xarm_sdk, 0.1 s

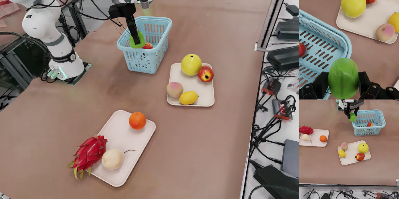R 437 83 242, 14 5 -99, 54 -84 3, 55. Camera 860 -604 732, -34 56 -75, 91 40 -11
arm.set_servo_cartesian([437.4, 83.2, 242.0, 178.4, -8.2, 32.7])
arm.set_gripper_position(701)

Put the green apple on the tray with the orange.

arm.set_servo_cartesian([439.8, 55.9, 239.2, 178.4, -8.1, 33.8])
arm.set_gripper_position(187)
